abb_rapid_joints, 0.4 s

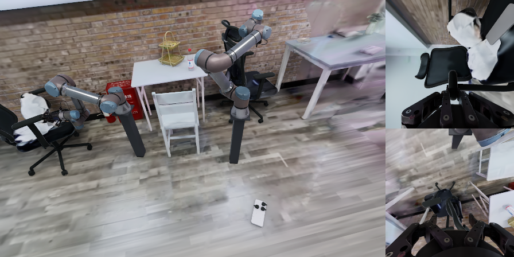R joints 44 -127 110 -95 -70 -41, 377 -601 1092, 50 -1 -87, 0 100 -1, 88. L joints 183 -24 109 -265 -81 -89, -212 1214 711, -22 98 0, 0 0 -100, 19. Camera -1279 -377 1671, 72 15 -68, 14 -99 -7
T_ROB_R: MoveAbsJ [44.4,-126.9,109.9,-95.0,-69.6,-41.0], vmax, fine, tool0;
T_ROB_R: g_MoveTo 87.6;
T_ROB_L: MoveAbsJ [182.9,-23.9,109.0,-265.0,-80.6,-89.3], vmax, fine, tool0;
T_ROB_L: g_MoveTo 18.6;

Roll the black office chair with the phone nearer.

T_ROB_L: MoveAbsJ [186.1,-24.0,112.4,-268.3,-84.3,-89.3], vmax, fine, tool0;
T_ROB_L: g_MoveTo 0.1;
